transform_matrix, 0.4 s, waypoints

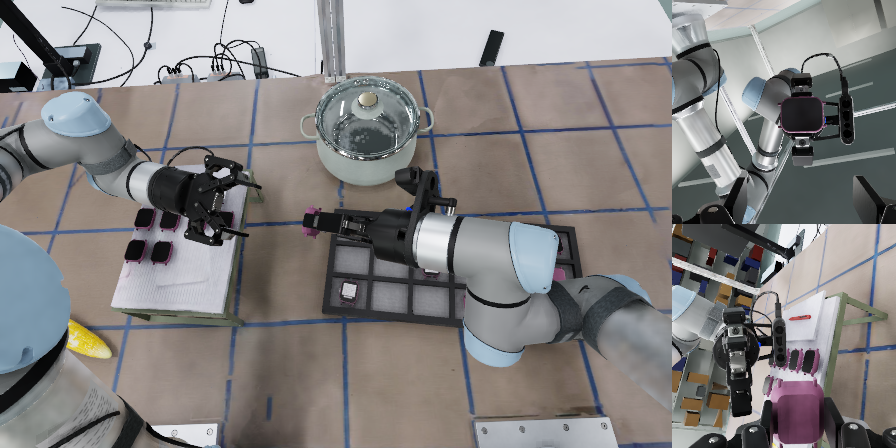R 420 26 285, 36 85 -37, 20 -46 -86, 38. L 438 130 300, -37 -92 14, 88 -29 37, 75. Camera 178 -25 813, 41 4 -91, -2 -100 -5
right matrix: 0.911 0.198 0.361 0.420 -0.238 -0.462 0.854 0.026 0.336 -0.865 -0.374 0.285; gripper: 0.038
left matrix: 0.301 0.881 -0.365 0.438 -0.260 -0.293 -0.920 0.130 -0.918 0.372 0.141 0.300; gripper: 0.075

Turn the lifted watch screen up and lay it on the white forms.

right matrix: 0.880 0.305 0.363 0.418 -0.291 -0.259 0.921 0.093 0.375 -0.916 -0.139 0.326; gripper: 0.019
left matrix: 0.301 0.881 -0.365 0.438 -0.258 -0.293 -0.921 0.130 -0.918 0.371 0.140 0.300
